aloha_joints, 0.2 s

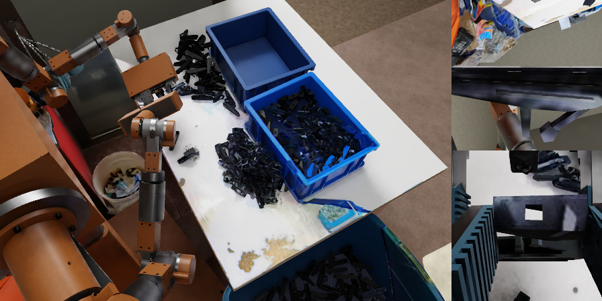R joints 120 -110 -129 -92 10 78 -29, 375 177 151, 46 59 -66, 89 -34 32, 35. L joints -105 -78 97 -89 -88 102 -80, 391 196 100, -25 -92 -31, 88 -35 31, 76. Camera 113 -465 988, 32 40 -86, 78 -63 0
[-1.832, -1.353, 1.696, -1.552, -1.535, 1.775, -1.398, 0.86, 2.100, -1.919, -2.253, -1.606, 0.182, 1.369, -0.508, 0.39]

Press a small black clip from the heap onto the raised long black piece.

[-1.839, -1.353, 1.697, -1.553, -1.536, 1.775, -1.398, 0.68, 2.101, -1.916, -2.257, -1.591, 0.181, 1.366, -0.513, 0.26]
